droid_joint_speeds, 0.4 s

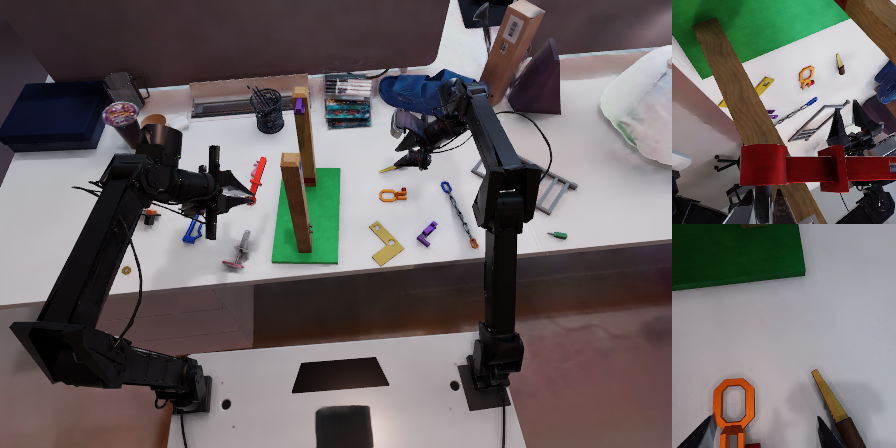R joints -2 134 130 -75 -42 -74, 494 -186 116, 12 65 -75, 98 -22 -3, 45. L joints -8 81 82 -63 38 -92, 309 155 243, 26 -66 -70, 90 -8 42, 8. Camera -145 8 863, 52 -3 -85, -8 -100 -2

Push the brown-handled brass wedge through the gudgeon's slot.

[-0.34, 0.40, 0.07, 0.26, -0.36, -0.23, 0.42, -0.15, 0.77, 0.00, 0.65, 0.03, -0.79, 1.00]
